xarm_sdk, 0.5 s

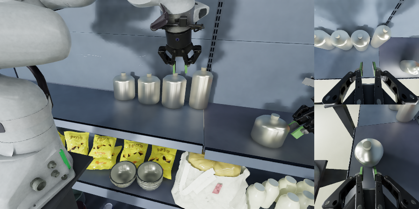R 317 -330 60, -12 64 -76, 99 6 -11, 35. L 356 72 224, 50 -6 -86, 2 -100 9, 35. Camera -234 19 379, 87 20 -46, 24 -97 3
right.set_servo_cartesian([316.9, -329.6, 59.9, -171.8, -40.1, 87.9])
right.set_gripper_position(343)
left.set_servo_cartesian([356.2, 72.1, 224.3, 174.3, -29.8, 4.1])
left.set_gripper_position(341)

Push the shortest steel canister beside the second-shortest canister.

right.set_servo_cartesian([315.2, -270.6, 42.8, -172.1, -40.0, 84.8])
right.set_gripper_position(340)
left.set_servo_cartesian([356.5, 72.3, 224.8, 173.9, -30.0, 4.3])
left.set_gripper_position(343)
